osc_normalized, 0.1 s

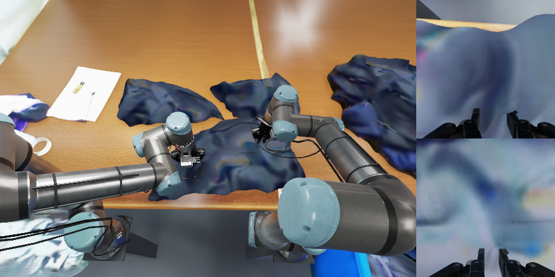R 416 -278 136, -2 7 -100, -7 99 7, 22. L 303 47 134, 2 -6 -100, -9 99 -7, 40. Camera -100 -21 1004, 51 -1 -86, 1 -100 1

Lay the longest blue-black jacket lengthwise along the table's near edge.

[0.000, 0.033, 0.000, -0.002, 0.000, -0.004, 1.00, 0.008, 0.036, 0.000, -0.001, 0.002, -0.010, 0.92]
